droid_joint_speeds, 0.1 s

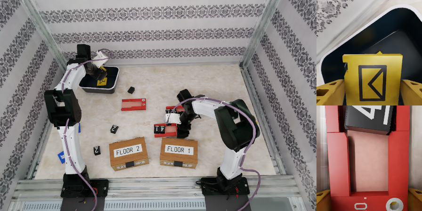R joints 25 104 60 -39 -19 -67, 279 -119 16, -2 34 -94, 100 6 0, 70. L joints 1 131 118 -39 4 40, 592 310 128, 62 -4 -79, -51 -77 -37, 55. Camera -167 -41 893, 56 2 -83, -1 -100 -3

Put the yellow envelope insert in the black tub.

[0.00, 0.00, 0.00, 0.00, 0.00, 0.00, 0.34, 0.12, 0.17, -0.04, 0.41, -0.07, -0.06, 0.48]
